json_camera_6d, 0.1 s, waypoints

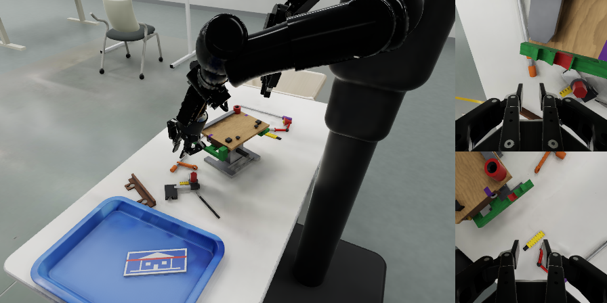R 134 -208 1124, -19 91 38, -19 -41 89, 37. L -149 0 977, -37 64 68, 76 63 -18, 26. Camera 677, 1 -80 -60
{"right": {"position": [0.134, -0.208, 1.124], "rotation": [-0.962, -0.100, -0.253, -0.192, -0.412, 0.891], "gripper": 0.037}, "left": {"position": [-0.149, 0.000, 0.977], "rotation": [0.542, -0.448, 0.711, 0.757, 0.629, -0.180], "gripper": 0.026}}

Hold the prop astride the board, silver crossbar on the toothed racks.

{"right": {"position": [0.173, -0.211, 1.168], "rotation": [-0.985, -0.166, -0.040, 0.033, -0.417, 0.908], "gripper": 0.031}, "left": {"position": [-0.157, 0.021, 0.996], "rotation": [0.423, -0.539, 0.728, 0.840, 0.535, -0.091], "gripper": 0.027}}
